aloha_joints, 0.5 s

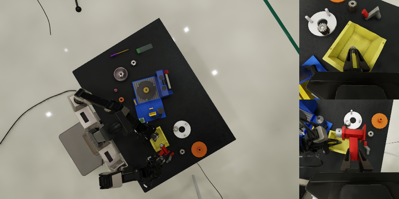R joints -27 46 -50 25 29 -16, 274 -328 210, 65 13 -75, 18 -98 -2, 22. L joints -67 138 -119 3 14 20, 315 -233 71, 35 -70 -63, -89 -45 0, 15. Camera 382 -31 1459, 3 5 -100, 85 -52 0
[-1.177, 2.404, -2.082, 0.051, 0.251, 0.345, 0.15, -0.474, 0.807, -0.874, 0.432, 0.515, -0.288, 0.22]

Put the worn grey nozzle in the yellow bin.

[-1.176, 2.413, -2.091, 0.057, 0.251, 0.341, 0.27, -0.474, 0.807, -0.874, 0.433, 0.515, -0.288, 0.00]
